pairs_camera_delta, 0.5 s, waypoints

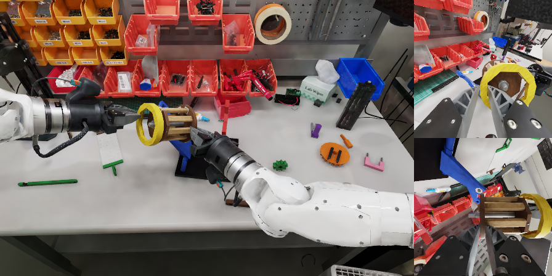R -30 -28 647, -61 -53 59, -72 6 -69, 9. L -183 -55 622, 72 -7 69, 63 47 -62, 14. Camera 672, 0 -67 -74

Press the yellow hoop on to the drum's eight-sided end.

R: position x=+0 y=+0 z=+0 grip=-9 | L: position x=+8 y=-1 z=+9 rotation rx=+0.1 ry=+0.0 rz=-0.1 grip=-14
